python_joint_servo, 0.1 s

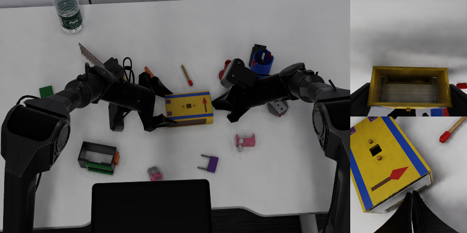R joints 7 123 -67 67 46 -105, 392 -115 26, 15 71 -69, 87 -42 -25, 0. L joints -22 128 -78 -67 44 -66, 383 5 29, 5 -71 -71, 100 7 0, 72. Camera -193 17 1144, 45 -2 -89, -5 -100 0
right.servo_j([0.120, 2.153, -1.167, 1.171, 0.802, -1.837])
right.gripper.move(0.000)
left.servo_j([-0.377, 2.229, -1.361, -1.164, 0.764, -1.150])
left.gripper.move(0.072)

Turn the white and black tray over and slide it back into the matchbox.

right.servo_j([0.141, 2.171, -1.153, 1.217, 0.806, -1.866])
left.gripper.move(0.060)
